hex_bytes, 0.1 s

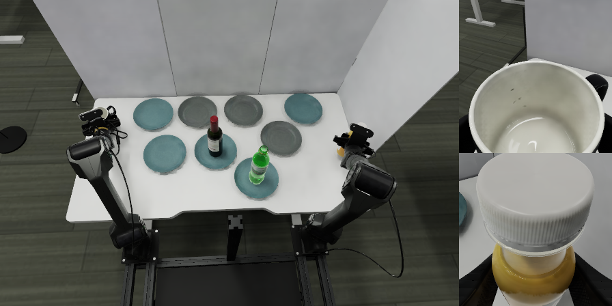R 505 891 569, 38 51 77, 90 0 -44, 53. L -524 933 675, -39 44 81, 90 1 43, 88. Camera 1032, 2 87 49, 100 -2 0

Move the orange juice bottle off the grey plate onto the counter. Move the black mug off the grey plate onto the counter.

7B680383C800800800A5D7B47FA8307F68047F749C
